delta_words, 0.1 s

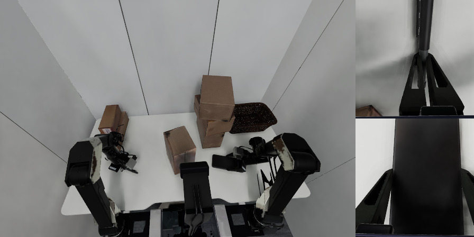R 255 786 368, -75 64 14, 19 1 98, 77. L -314 786 349, 9 99 -3, -37 0 -93, 9. Camera 799, -2 75 66, 100 3 0

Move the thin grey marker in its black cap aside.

R right 1 down 1 away 3 tipaway 1 tipright 1 close 16 L right 0 close 9
